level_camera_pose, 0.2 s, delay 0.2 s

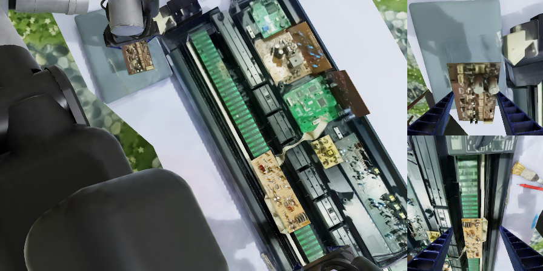R 255 1066 -100, 2 99 12, -89 7 -45, 77. L -183 1115 441, -10 99 12, 96 6 28, 69. Camera 1227, 0 99 17, 100 0 0
R564766225502599512411507455077 L454779360490599512596506528069

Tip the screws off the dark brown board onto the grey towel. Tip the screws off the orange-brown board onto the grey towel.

R564766225502599512411507455079 L480781358503600501592497539029
